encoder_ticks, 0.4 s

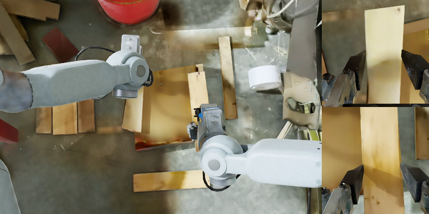R joints -25 48 -68 106 97 0 62, 332 -117 98, 41 2 -91, 5 -100 0, 51. L joints -7 -68 89 -79 -136 13 -45, 472 66 100, 21 -2 -98, -11 -99 -1, 47. Camera 132 12 1330, 20 -1 -98, -6 -100 0
1767,2593,1273,3252,3153,2046,2748,51,1968,1276,3061,1153,502,2198,1532,47

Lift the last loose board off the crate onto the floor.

1656,2495,1258,3327,3073,2109,2741,38,1930,1336,3138,1036,640,2253,1607,33
